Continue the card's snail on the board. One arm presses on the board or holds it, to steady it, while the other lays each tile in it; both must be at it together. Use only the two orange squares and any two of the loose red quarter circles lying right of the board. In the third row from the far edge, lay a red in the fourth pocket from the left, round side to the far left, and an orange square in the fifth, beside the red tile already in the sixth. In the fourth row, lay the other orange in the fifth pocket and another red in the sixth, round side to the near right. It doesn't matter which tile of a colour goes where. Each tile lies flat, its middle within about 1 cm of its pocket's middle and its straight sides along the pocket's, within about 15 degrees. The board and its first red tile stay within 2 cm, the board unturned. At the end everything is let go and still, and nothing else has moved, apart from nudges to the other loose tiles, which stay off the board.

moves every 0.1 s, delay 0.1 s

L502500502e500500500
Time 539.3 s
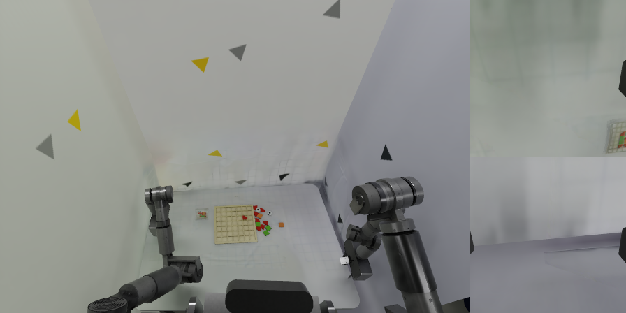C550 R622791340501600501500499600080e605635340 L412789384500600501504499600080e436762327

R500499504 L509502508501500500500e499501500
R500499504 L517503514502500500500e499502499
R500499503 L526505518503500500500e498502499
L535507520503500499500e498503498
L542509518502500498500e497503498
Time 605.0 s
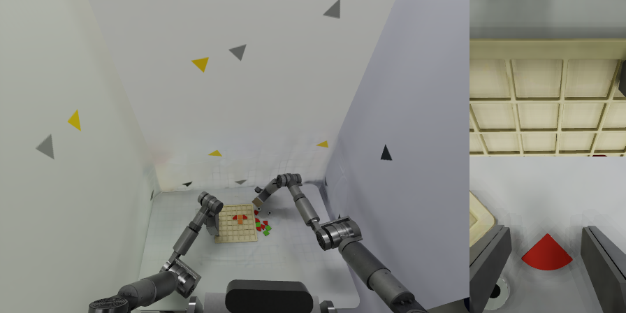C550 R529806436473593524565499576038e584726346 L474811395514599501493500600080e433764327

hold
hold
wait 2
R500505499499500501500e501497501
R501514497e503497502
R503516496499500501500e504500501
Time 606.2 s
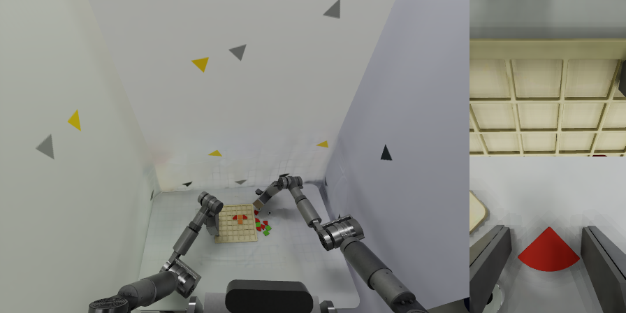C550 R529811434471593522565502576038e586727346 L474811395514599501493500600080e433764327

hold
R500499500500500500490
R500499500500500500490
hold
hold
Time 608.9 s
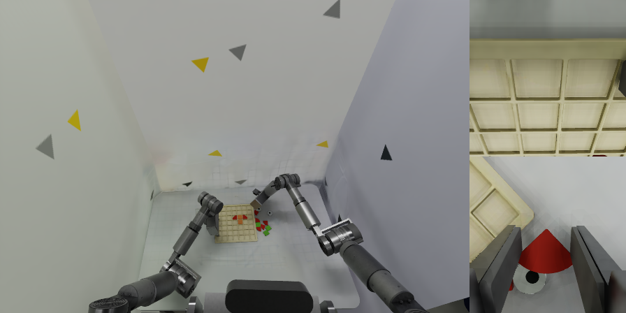C550 R522806426473594522564501577026e585736341 L474811395514599501493500600080e433764327

R467509450e487537468
R471505454500501501500e487532469
R477502462500502502500e490525474
R485501475e494515483
R494501490e497506493
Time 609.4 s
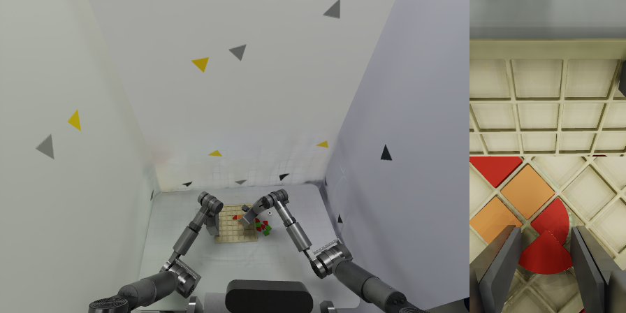C550 R509808406472593523565501576026e580751328 L474811395514599501493500600080e433764327

R498500498
hold
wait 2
R500501500e498502498
R500505501501500501500e495504493
R499506501e494505492
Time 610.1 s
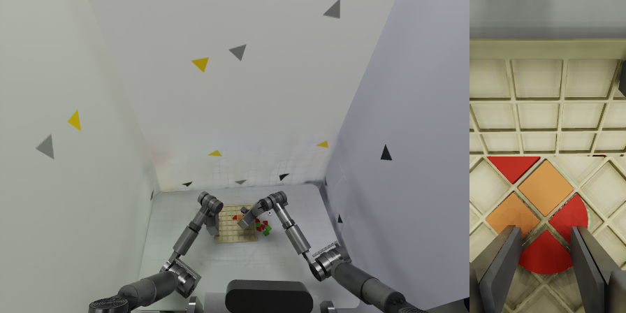C550 R509808406472593523565501576026e579752327 L474811395514599501493500600080e433764327

R499504499e496502496
hold
hold
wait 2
Re499502497
R499500500501500502500e496505493
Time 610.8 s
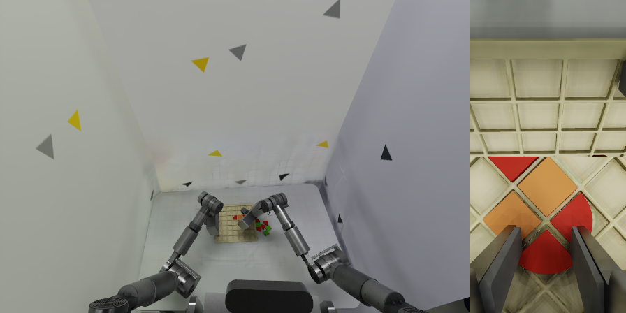C550 R509810405471593523565501576026e578754325 L474811395514599501493500600080e433764327

Re496506491
Re498503495
hold
hold
hold
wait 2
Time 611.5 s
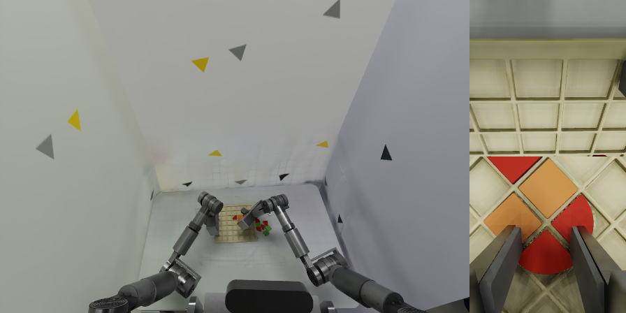C550 R508809405469592524565502576026e577755323 L474811395514599501493500600080e433764327

hold
hold
R500500500500500500514
R500500500500500500508
hold
hold
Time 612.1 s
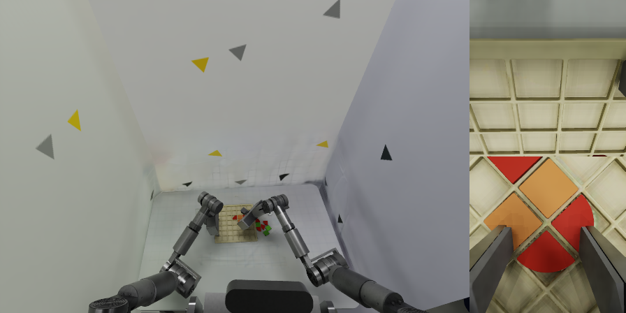C550 R508809405469592524565502576035e577755323 L474811395514599501493500600080e433764327

hold
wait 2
R500497500
R500494500
R500491501
R500489501e513496511
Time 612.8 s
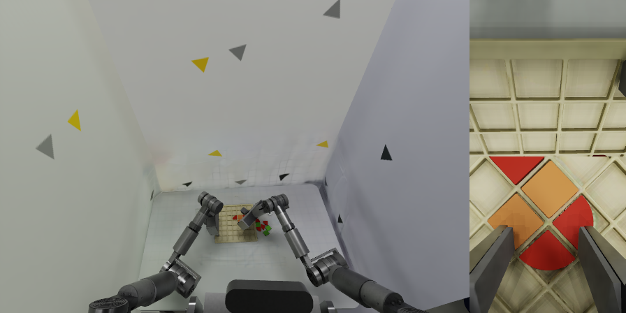C550 R509808405469592524565502576035e577754323 L474811395514599501493500600080e433764327

R500493501e513497510
R504499503
hold
hold
hold
R501493499500500500540 L499495500
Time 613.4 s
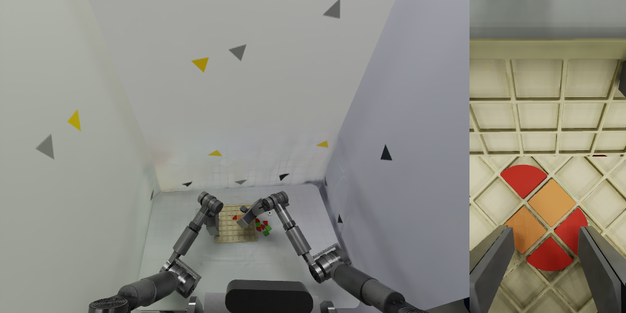C550 R507805406468592525565502576035e579753326 L474811395514599501493500600080e432764328

R502486499500500500540 L499489500
R504480498501500500525 L500479499e488494510
R507477497501500501505e516497510 L501471498e485491514
R508479497e519496512 L497470499
R512481499 L499471497
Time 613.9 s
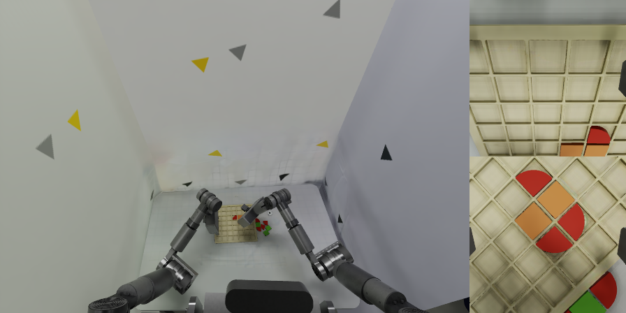C550 R509797403468592524565503576079e582753327 L474802394514599500493501600080e429762331

R507489500 L501483498
R502497501 L501495501e493498504
Le492499503
L498500501
hold
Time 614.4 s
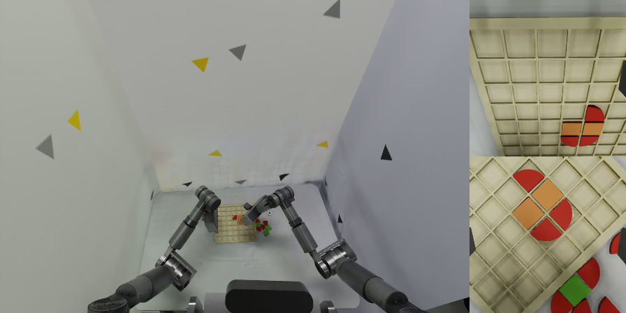C550 R512793403468591525565502576079e585752329 L474796393514599500494500600080e428760333

hold
hold
hold
hold
hold
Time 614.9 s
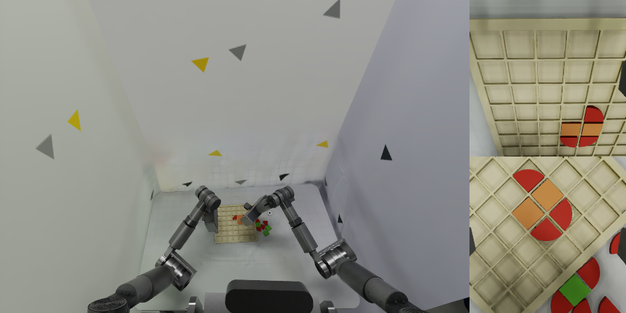C550 R512793403468591525565502576079e585752329 L474796393514599501494500600080e428760333

hold
hold
hold
hold
hold
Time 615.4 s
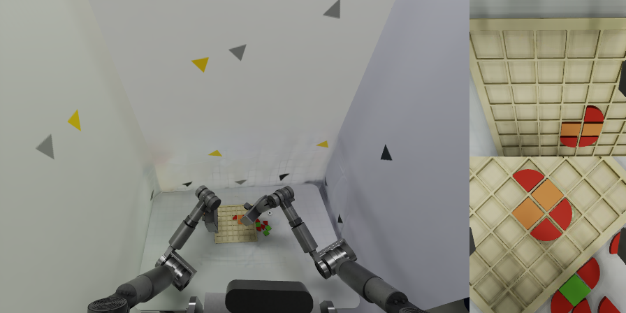C550 R512793403468591525565502576079e585752329 L474796393514599501494500600080e428760333

hold
hold
hold
hold
hold
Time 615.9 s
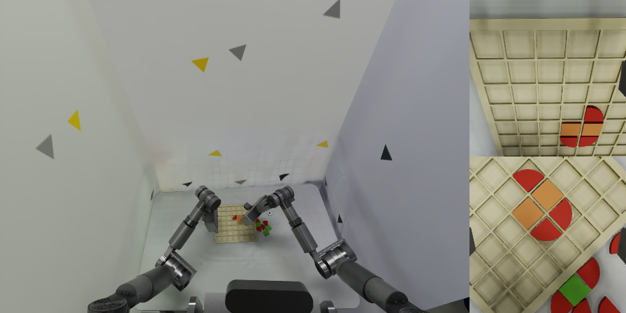C550 R512793403468591525565502576079e585752329 L474796393514599501494500600080e428760333

done
